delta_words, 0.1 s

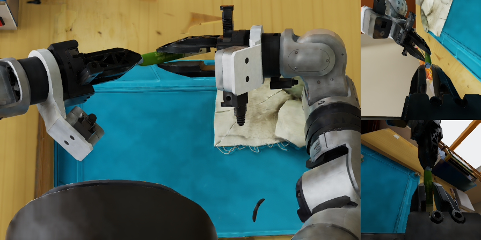R 48 761 283, -96 27 5, -10 -52 85, 13. L 6 748 272, 86 38 35, -39 92 -5, 10. Camera 853, 8 96 26, 100 -8 0

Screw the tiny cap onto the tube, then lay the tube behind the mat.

R right 1 down 1 tipnear 1 close 13 L left 1 away 1 tipaway 1 open 14
